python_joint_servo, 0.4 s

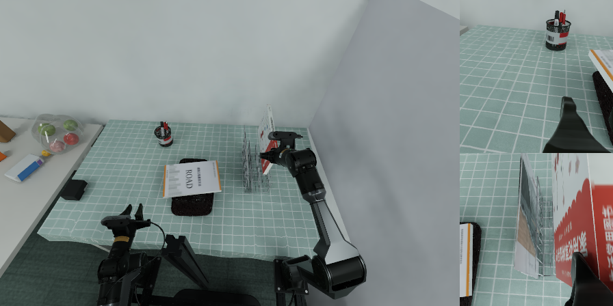R joints 16 72 -84 -3 61 14, 342 -209 330, 68 10 -73, 6 -99 -8, 15. L joints 9 2 -7 -5 22 7, 178 317 170, 96 11 -24, 11 -99 -1, 33. Camera -113 -39 904, 62 0 -79, 3 -100 3
right.servo_j([0.283, 1.253, -1.469, -0.058, 1.070, 0.249])
right.gripper.move(0.015)
left.servo_j([0.165, 0.028, -0.124, -0.090, 0.380, 0.125])
left.gripper.move(0.033)

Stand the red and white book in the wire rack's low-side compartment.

right.servo_j([0.269, 1.284, -1.417, -0.093, 1.077, 0.243])
right.gripper.move(0.000)
left.gripper.move(0.034)
